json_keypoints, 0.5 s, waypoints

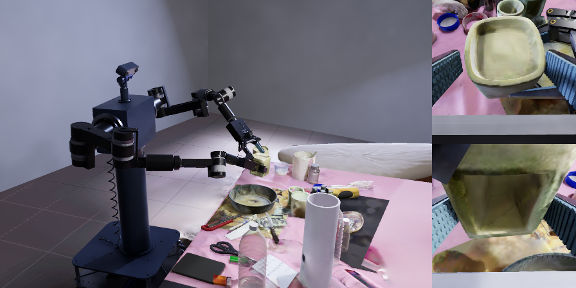R 734 -6 119, 37 80 -47, 91 -41 1, 72. L 726 17 173, 67 -30 -68, -42 -91 -1, 82. Base. Camera 1009 -1740 880, -25 90 -34, 96 27 0
{"right": {"points": [689.5, -102.3, 175.6, 691.5, 13.2, 119.2, 775.5, -24.8, 119.7]}, "left": {"points": [645.2, 53.6, 253.9, 704.1, -29.0, 172.1, 746.9, 63.7, 172.9]}, "base": [0.0, 0.0, 0.000]}

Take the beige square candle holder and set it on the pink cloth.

{"right": {"points": [689.5, -102.3, 175.5, 696.4, 10.9, 119.2, 770.4, -22.4, 119.6]}, "left": {"points": [649.9, 51.3, 253.0, 708.4, -32.4, 171.2, 752.1, 62.4, 172.1]}}
